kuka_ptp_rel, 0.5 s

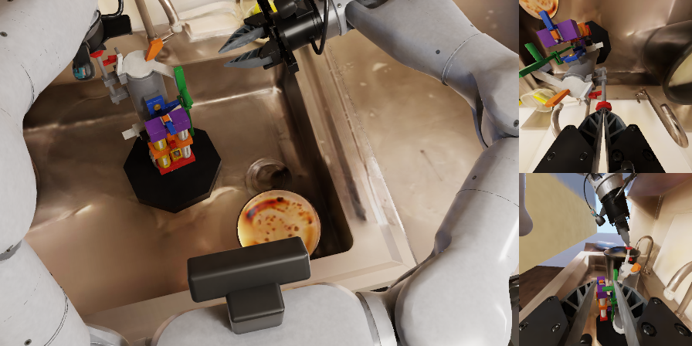R joints 7 -45 -20 -68 89 -8 73, 470 -44 426, -12 97 -21, 99 12 0, 25. L joints -67 -86 80 -90 -5 -41 -14, 528 162 437, 43 0 -90, 0 100 0, 0. Camera -71 19 1115, 43 -9 -90, -21 -98 0

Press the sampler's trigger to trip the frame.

R: GRIP(82.4)
L: PTP_REL {A1 -1.57, A2 0.01, A3 -0.08, A4 1.77, A5 -0.72, A6 -3.29, A7 -0.66}
